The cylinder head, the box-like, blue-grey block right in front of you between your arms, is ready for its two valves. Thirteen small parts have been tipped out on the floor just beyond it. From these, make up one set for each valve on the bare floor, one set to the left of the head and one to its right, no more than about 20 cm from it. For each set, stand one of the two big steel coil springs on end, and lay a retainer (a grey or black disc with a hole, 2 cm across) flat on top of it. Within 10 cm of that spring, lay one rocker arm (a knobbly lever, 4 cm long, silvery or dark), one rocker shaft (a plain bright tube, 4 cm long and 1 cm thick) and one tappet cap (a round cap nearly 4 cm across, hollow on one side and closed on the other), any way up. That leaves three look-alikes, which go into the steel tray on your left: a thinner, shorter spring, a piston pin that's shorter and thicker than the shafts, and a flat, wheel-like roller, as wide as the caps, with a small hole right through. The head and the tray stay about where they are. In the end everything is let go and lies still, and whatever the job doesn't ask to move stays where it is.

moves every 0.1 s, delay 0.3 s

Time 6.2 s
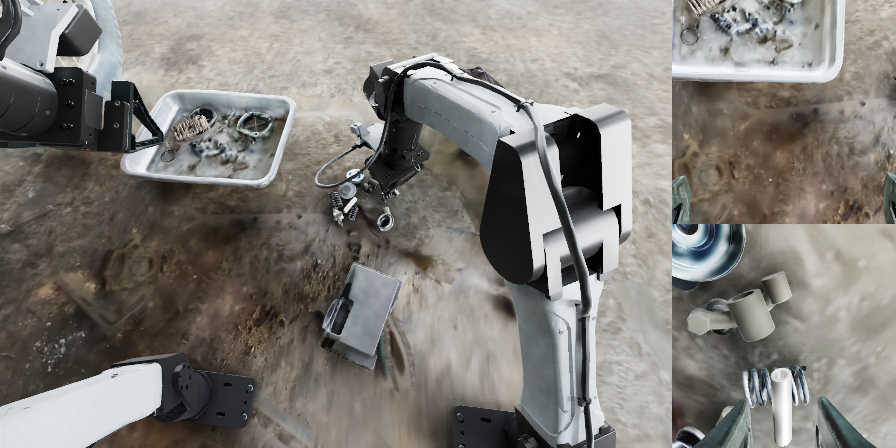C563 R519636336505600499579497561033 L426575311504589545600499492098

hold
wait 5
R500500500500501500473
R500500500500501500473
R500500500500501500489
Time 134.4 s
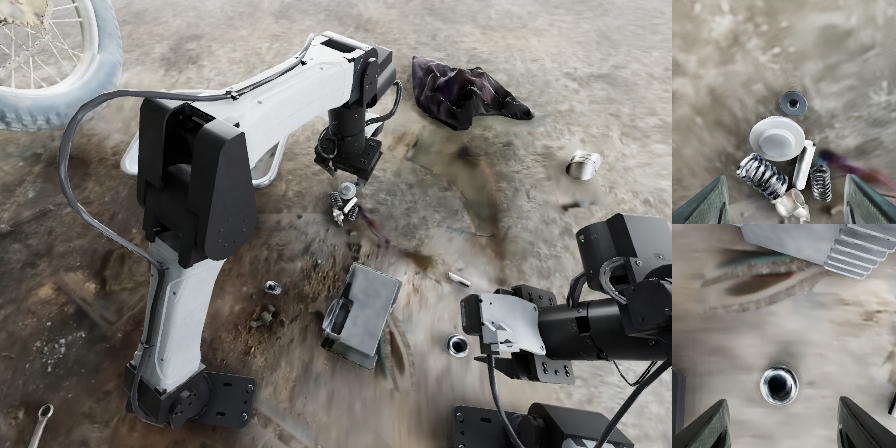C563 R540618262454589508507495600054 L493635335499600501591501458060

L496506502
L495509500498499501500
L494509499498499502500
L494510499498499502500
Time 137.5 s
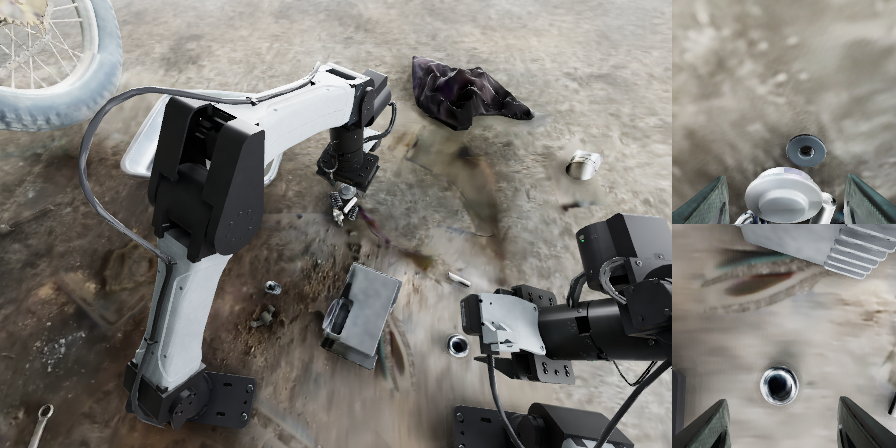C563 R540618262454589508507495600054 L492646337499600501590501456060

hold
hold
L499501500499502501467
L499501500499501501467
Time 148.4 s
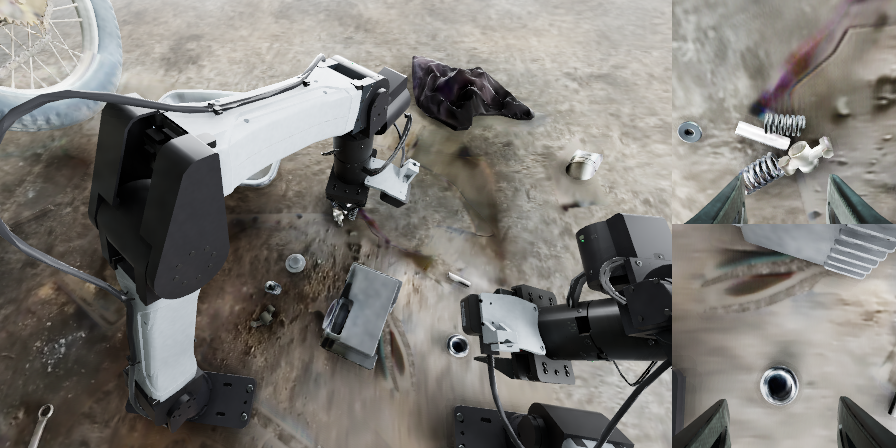C563 R540618262454589508507495600054 L495633328496600504475503403042

L505509497497502498500
L504508497497501498500
L503509497497500498500
L503511496497500498500
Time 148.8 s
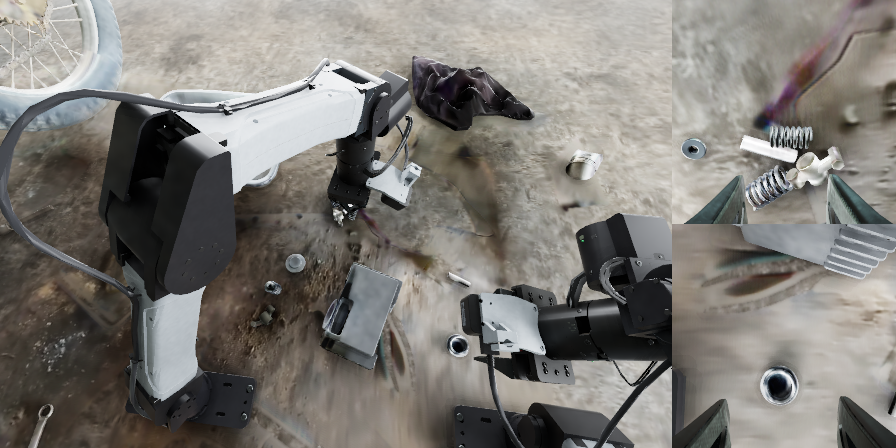C563 R540618262454589508507495600054 L496635329497600504471503404042

L502512496496500499500
L502512496496500499500
L503509496497500498500
L503506496497500498500
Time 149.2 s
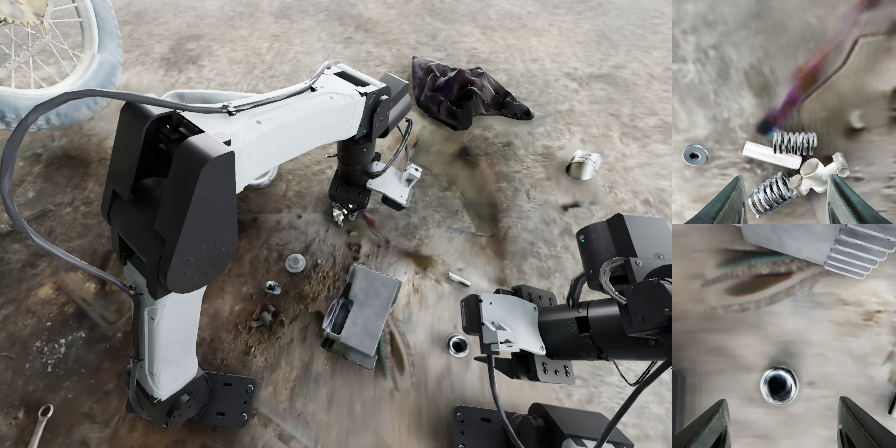C563 R540618262454589508507495600054 L496637330497600504470503405042

L502504496497500498500
L502504496497500498500
L502504496497500498500
L502504496497500498500
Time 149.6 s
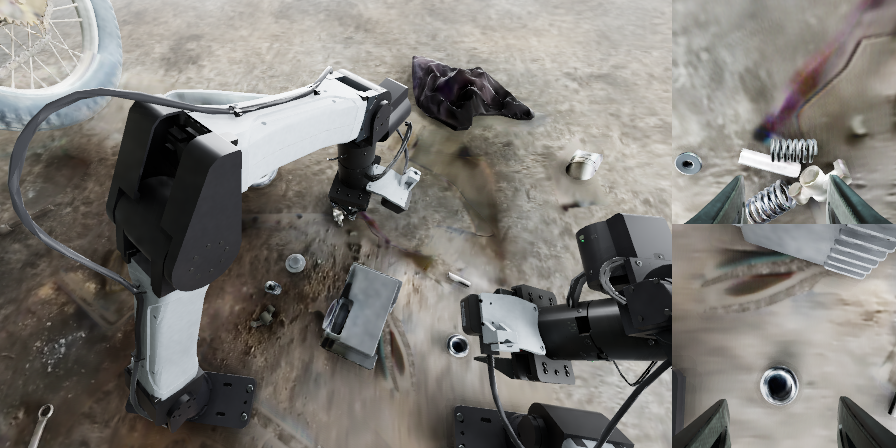C563 R540618262454589508507495600054 L496638330497600504470503405042

L502503497
L501503498
L500502499
hold
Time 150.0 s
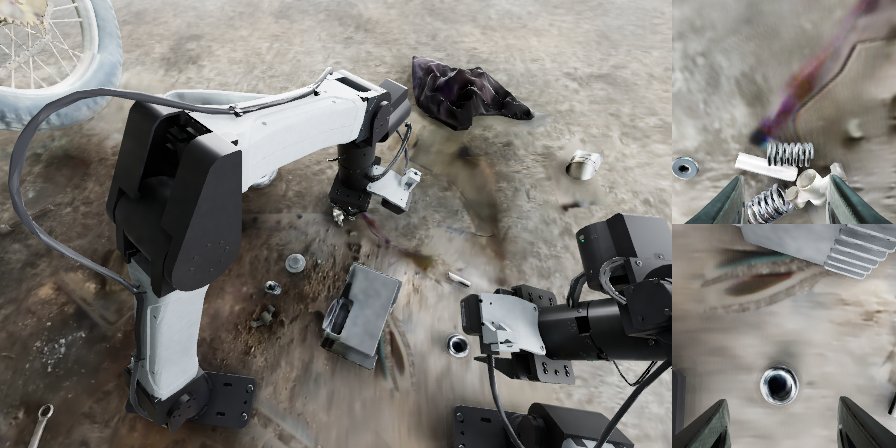C563 R540618262454589508507495600054 L497639329498600502470502405042

hold
hold
hold
L500506501500502500500
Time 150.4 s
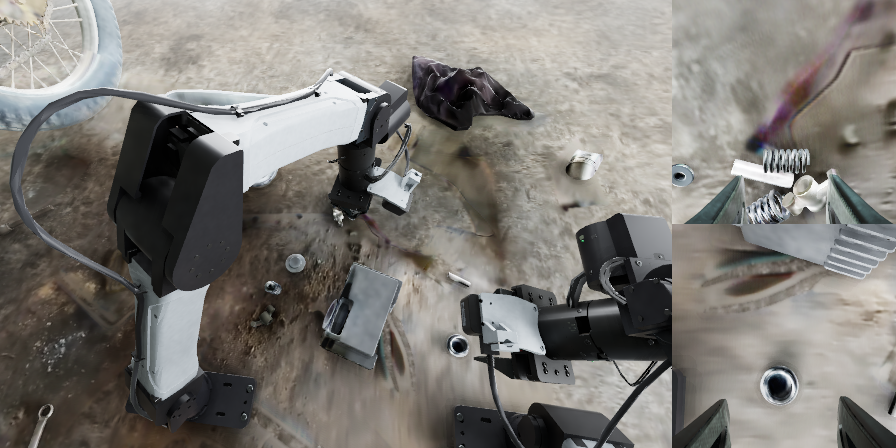C563 R540618262454589508507495600054 L497639328499600501470501405042

L500510501500503500500
L500513499500504500500
L499509498
L499507499
L500506500
L500507500
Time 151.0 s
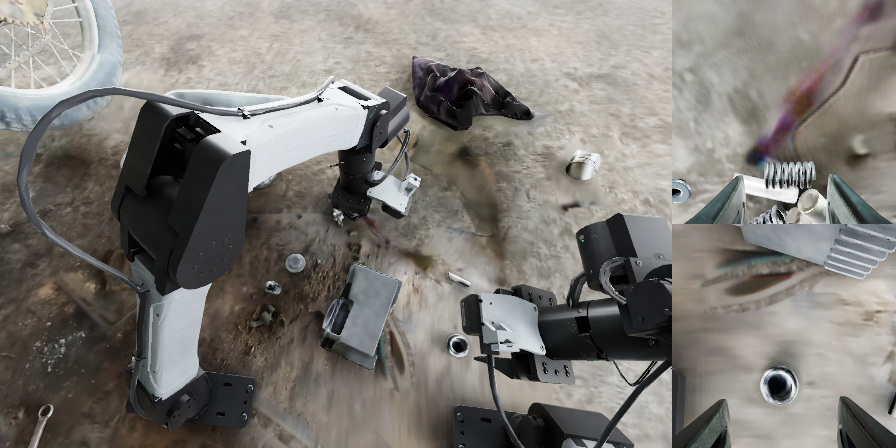C563 R540618262454589508507495600054 L498643328499600501467501405042

L500506500
L500505500
L500505500
L500503500
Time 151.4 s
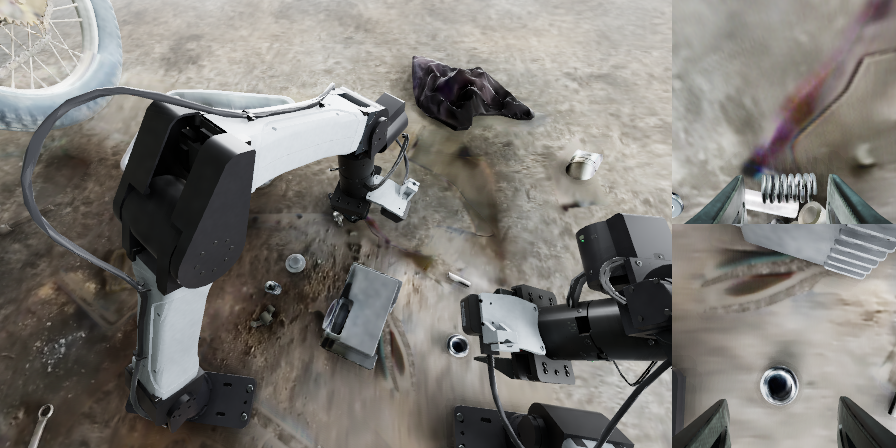C563 R540618262454589508507495600054 L498645328500600501466501406042

hold
hold
hold
hold
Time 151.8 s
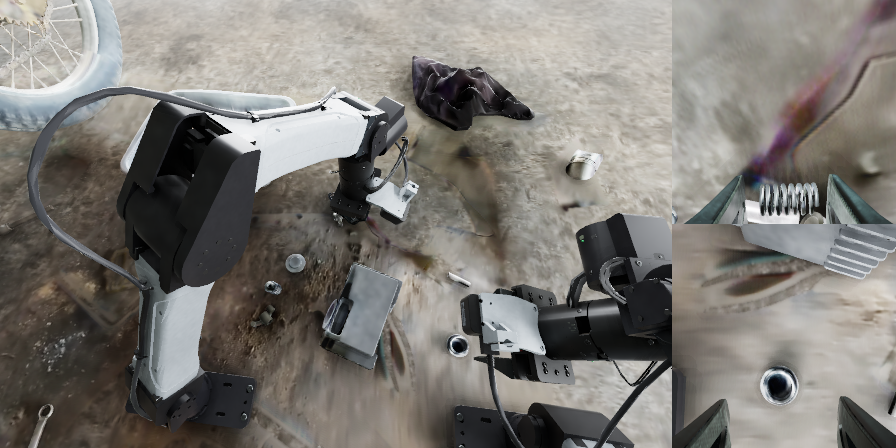C563 R540618262454589508507495600054 L498647328499600501466501406042

L500500500500500500476
L500500500500500500476
L500500500500500500489
L500500500500500500493
L500500500500500500493
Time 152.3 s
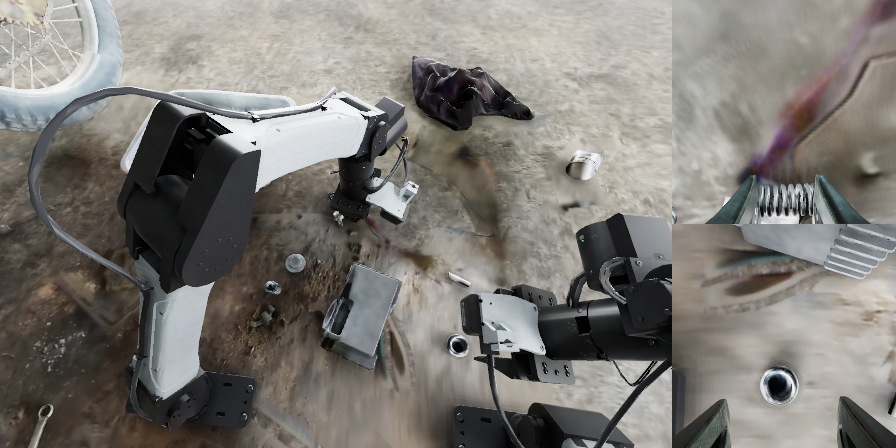C563 R540618262454589508507495600054 L498647328499600501466501406027

L500500500500500500493
L502475503503500498490
L505451506506500496490
L507435508507500494490
L511421514510500491490
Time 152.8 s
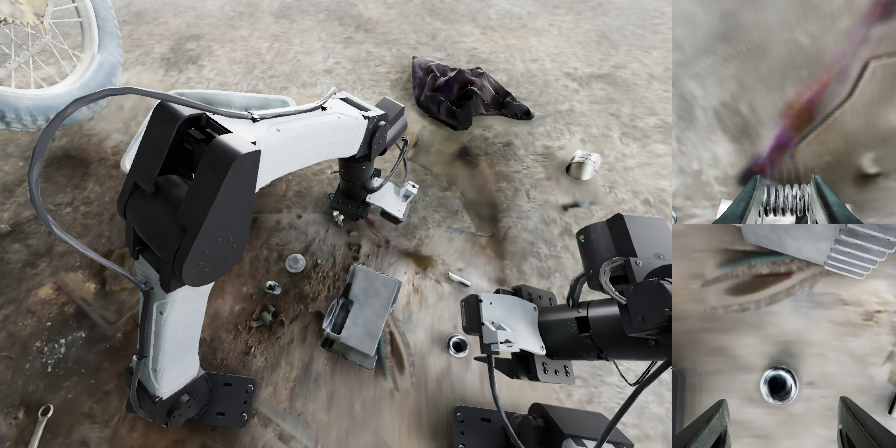C563 R540618262454589508507495600054 L498647328499600501466501406025

L511432514511500491490
L508458510508500494490
L503482504504500497490
L500492501502500499490
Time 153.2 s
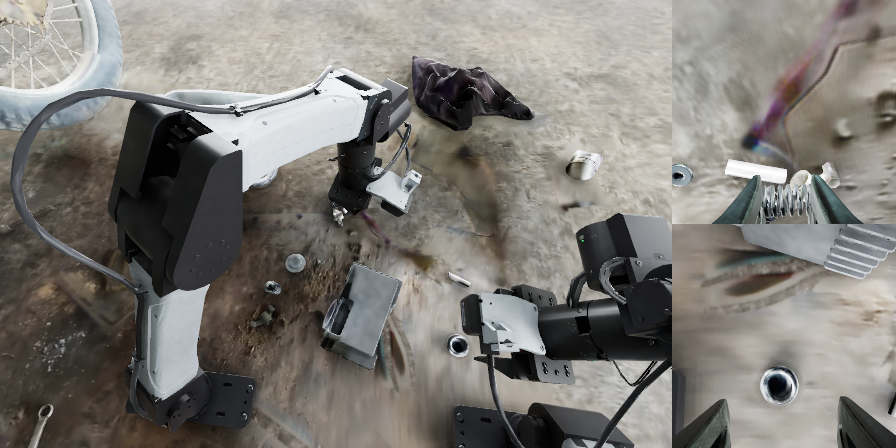C563 R540618262454589508507495600054 L498636328499600501466501406025

L499496500501500500490
L498499499500500501490
L498501499
L498502499499500501490
L497504498
L497506498499500502490
L498507498
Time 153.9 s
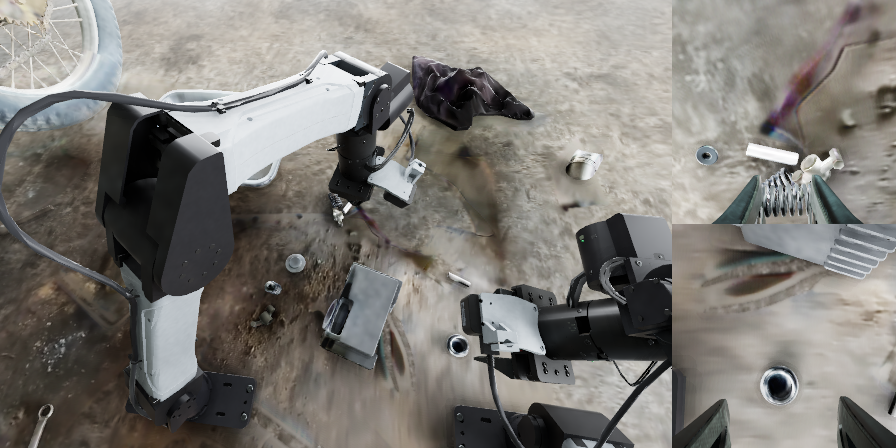C563 R540618262454589508507495600054 L498633329501600503466503406025

L499504500
L499502500
hold
hold
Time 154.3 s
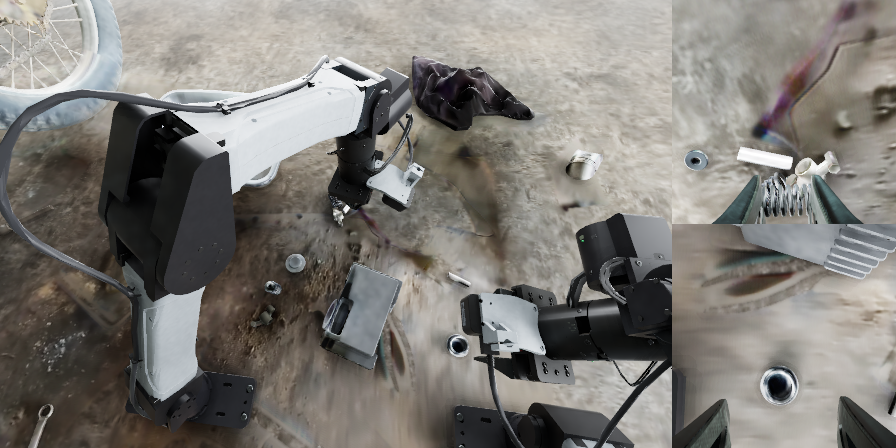C563 R540618262454589508507495600054 L498635328500600502466502406025

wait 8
L498475506503498498490
L496450511505496496490
L487452520505495496490
L480462532505493496490
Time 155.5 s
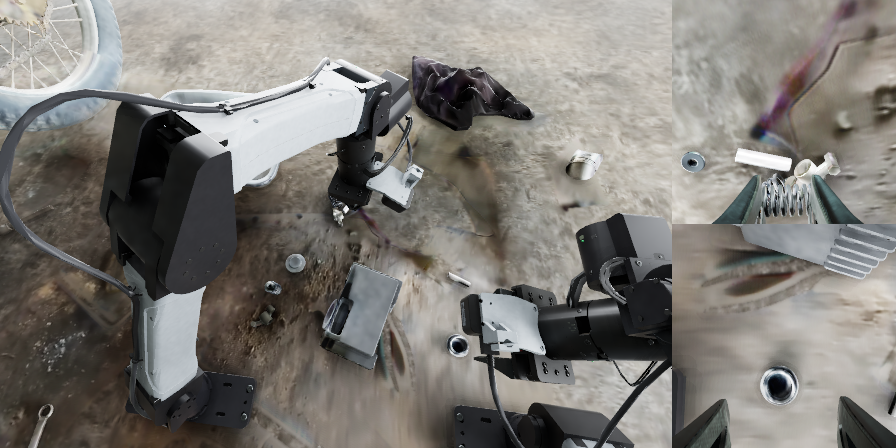C563 R540618262454589508507495600054 L497635328499600501466501406025

L470475532503493498490
L467481533503494498490
L468486531502496499490
L467489530502496499490
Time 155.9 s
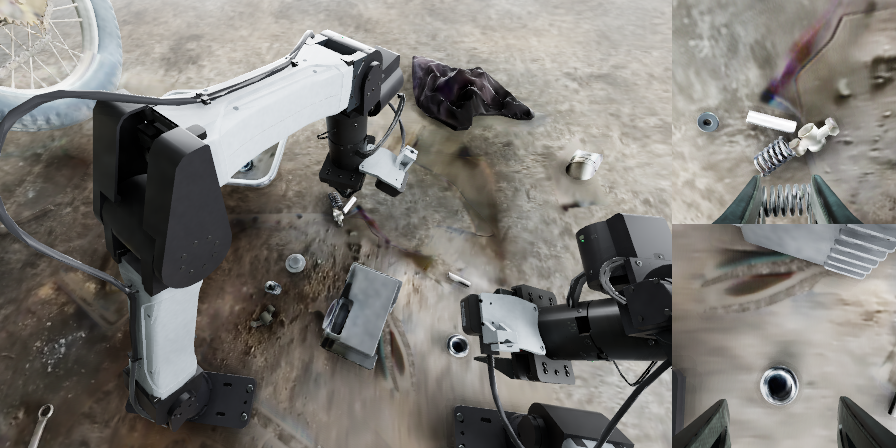C563 R540618262454589508507495600054 L492627332499600501471501404025

L466491531502496499490
L464493530501496500490
L464492529501496500490
L463492527501496499490
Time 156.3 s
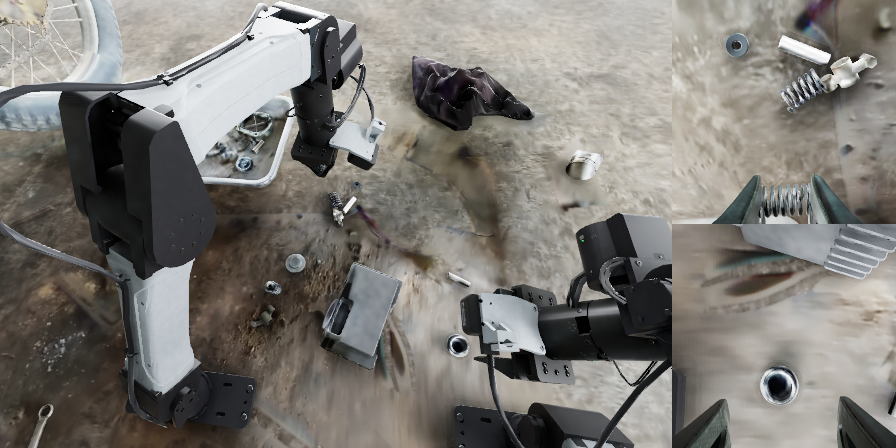C563 R540618262454589508507495600054 L481624341499600503478502402025

L462492525502496499490
L461492524502496499490
L459492520501496500490
L459492518501497500490
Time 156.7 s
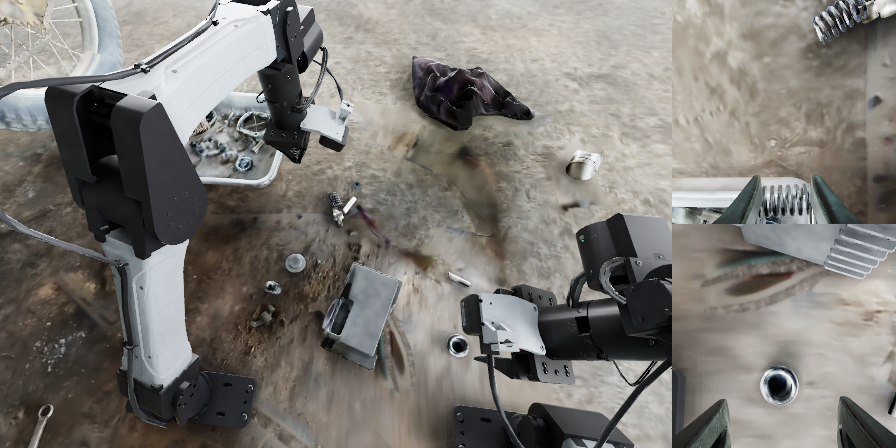C563 R540618262454589508507495600054 L468624349499600502485502401025

L458492517501497500490
L457492516502496500490
L456493514502496500490
L456493513501496500490
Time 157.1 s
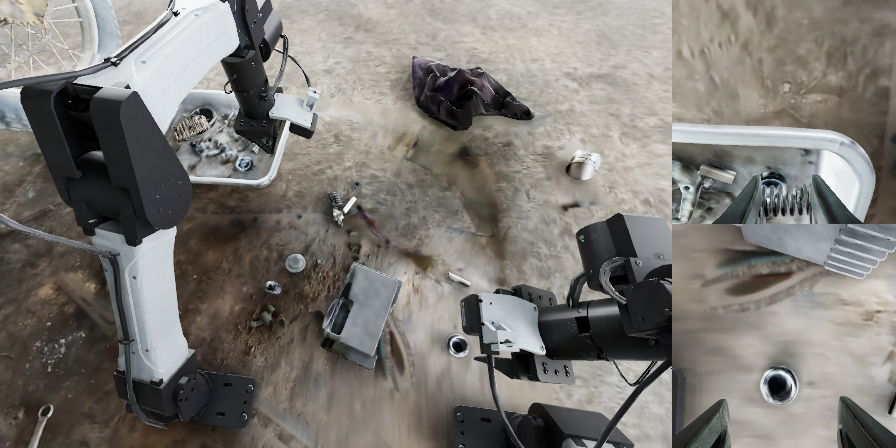C563 R540618262454589508507495600054 L454623354499600502491502400025

L458501512501497500490
L460510511500497500490
L461517508499497500490
L472515506
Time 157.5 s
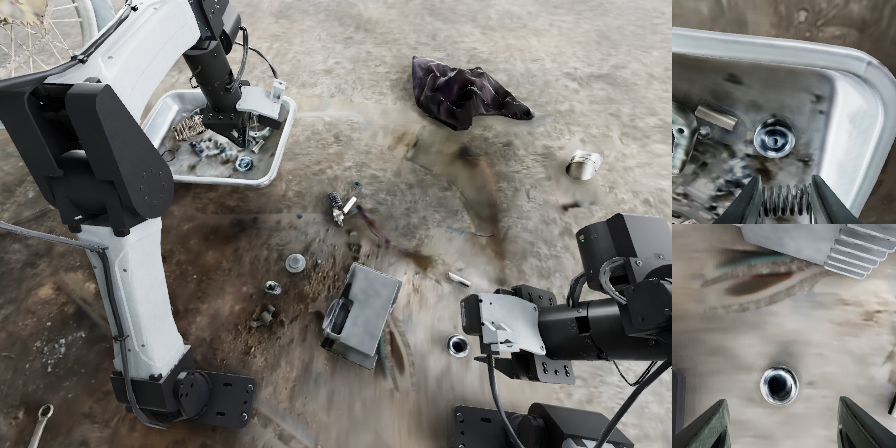C563 R540618262454589508507495600054 L440622357498600502497502400025

L479524503499497500490
L486530502499497500490
L488532499498496500490
L489525498498496499490
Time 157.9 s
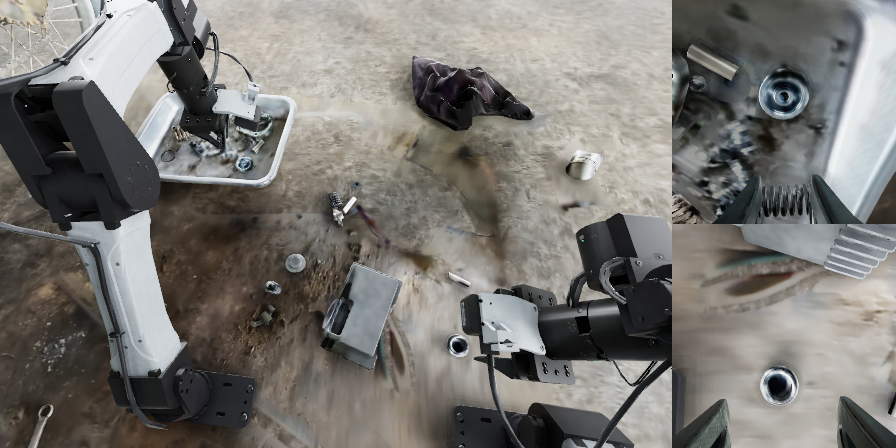C563 R540618262454589508507495600054 L428626360498600502502502400025

L491522498498496499490
L494519498498496499490
L496518498498497499490
L497516498498497499490
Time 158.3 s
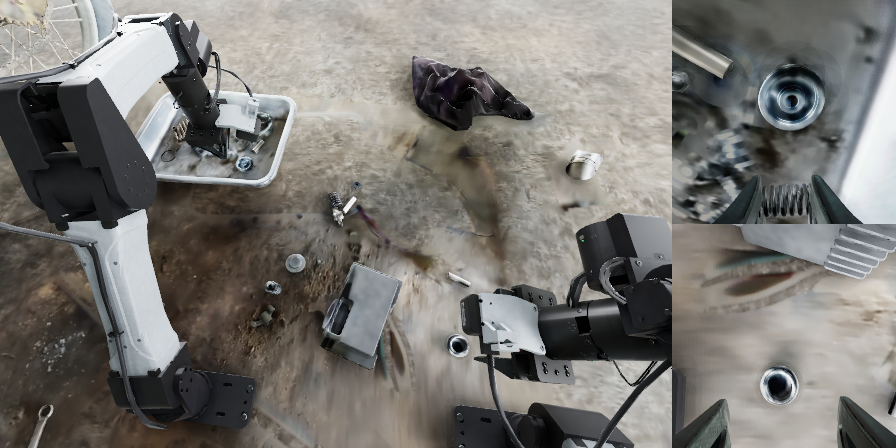C563 R540618262454589508507495600054 L425635361498600502504502400025

L496514499499496499490
L496511499499496499490
L497510498498497499490
L497511498498497499490
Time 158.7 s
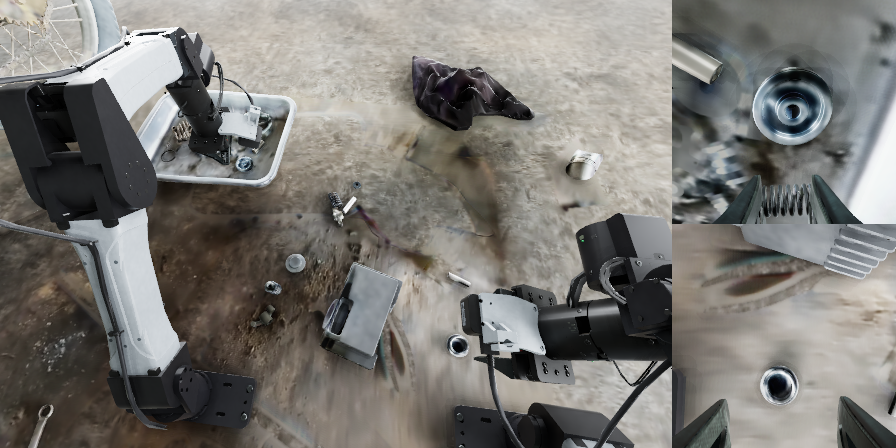C563 R540618262454589508507495600054 L425640361498600502505502400025

L497512499499497499490
L497511498499497499490
L497508498499497499490
L497505498499497499490
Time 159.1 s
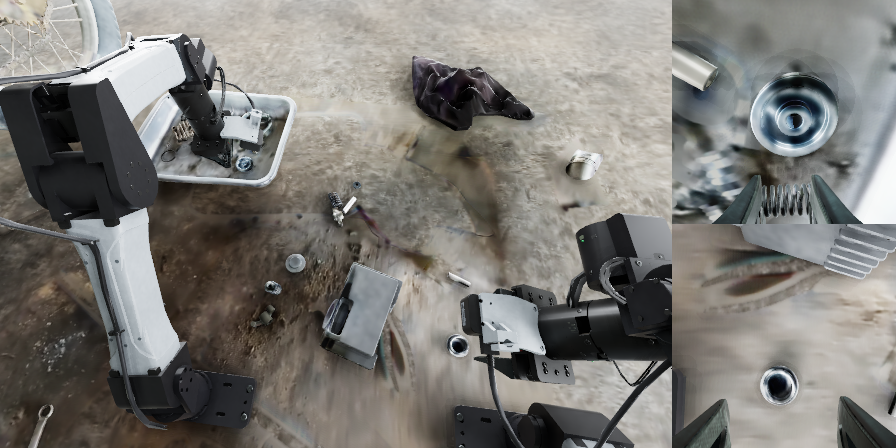C563 R540618262454589508507495600054 L425643361498600502505502400025

L497503499499497499490
L497503499499497499490
L497502499
L497502500
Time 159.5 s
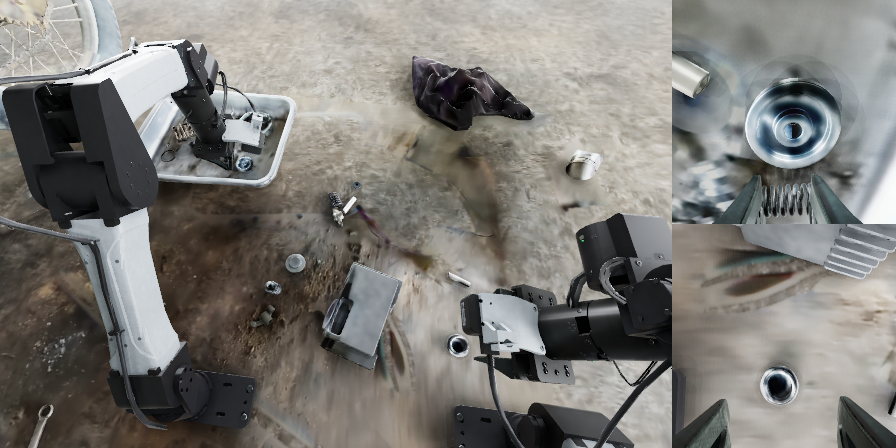C563 R540618262454589508507495600054 L425644360498600502505502400025

L498501500499498500521
L500501500499499500521
L501499501500500500512
L501497503
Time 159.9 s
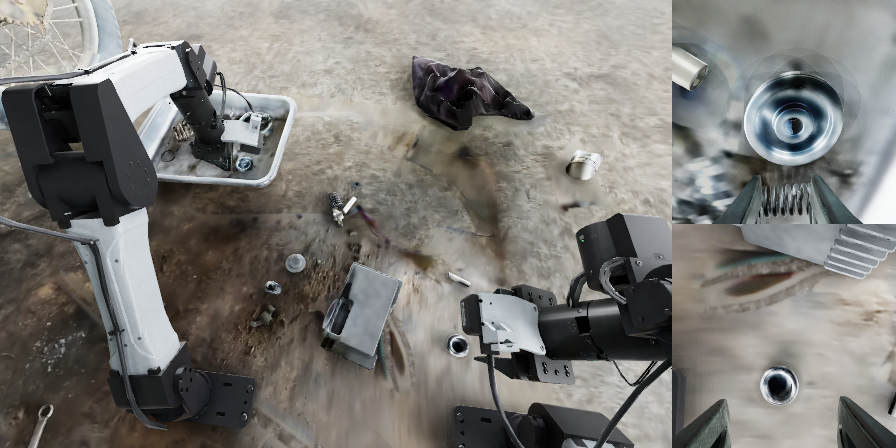C563 R540618262454589508507495600054 L424645360498600501507501400028

L501496503
L501496503
L501496503
L501497502
hold
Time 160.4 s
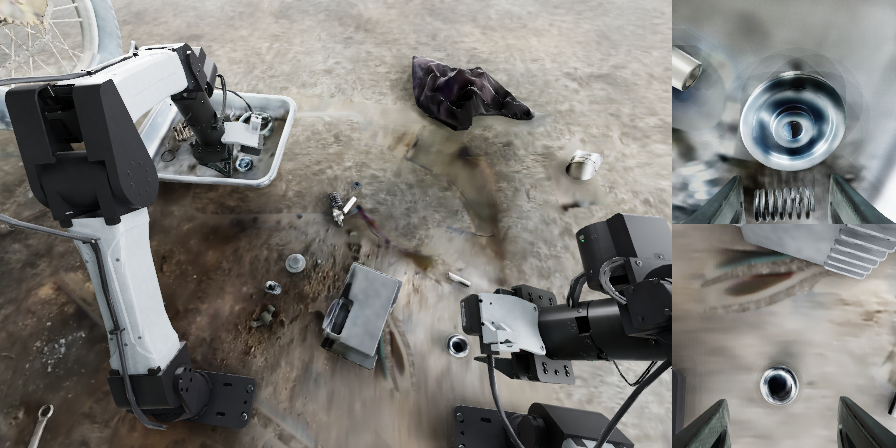C563 R540618262454589508507495600054 L424646360498600500508500400044

hold
hold
L500475503504501500500
L500451507508500500500
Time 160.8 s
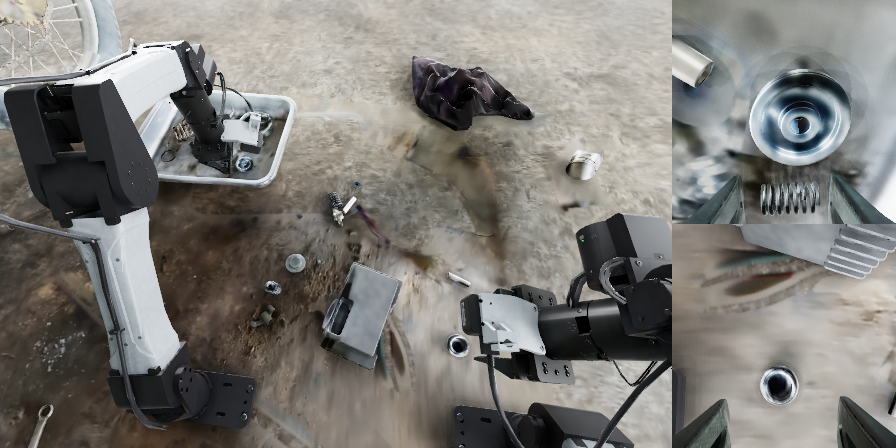C563 R540618262454589508507495600054 L424645360498600501508501400044

L505430506508496500476
L509414505509492499476
L507430507510493499489
L524443504511489499500
L543453496507485498500
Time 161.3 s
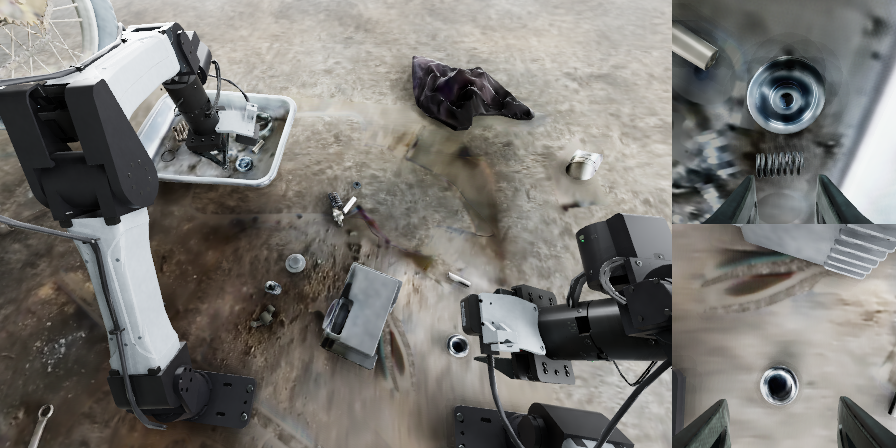C563 R540618262454589508507495600054 L424636359498600498510498401026

L553468493504484498500
L553478496505484498500
L546490493504483498500
L529491494503486498500
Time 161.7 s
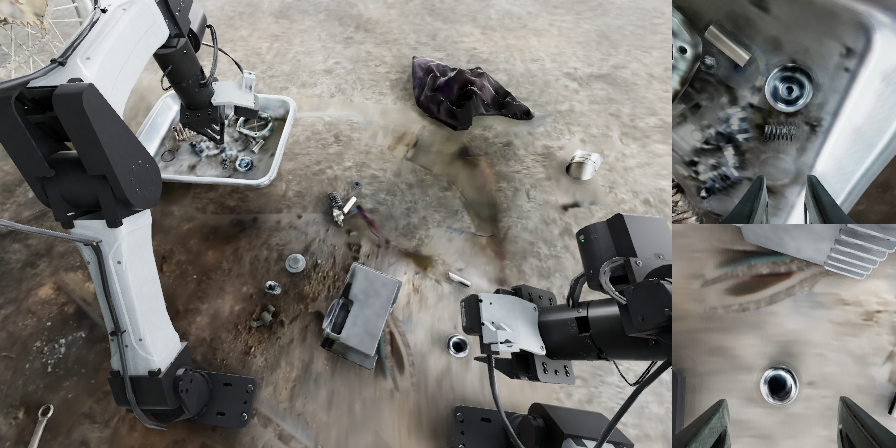C563 R540618262454589508507495600054 L431622359498600502521502402021

L528497491501486498500
L531502491500486499500
L539508489498486499500
L535507490499489499500
